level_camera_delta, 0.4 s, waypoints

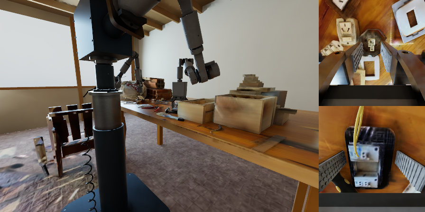R 138 192 864, 0 100 0, 82 0 -57, 81. L -176 82 1177, 9 100 -1, -13 0 -99, 33. Camera 200, 0 18 98, 100 0 0

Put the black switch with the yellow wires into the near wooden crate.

R499503500500500500500 L500500500500500500502
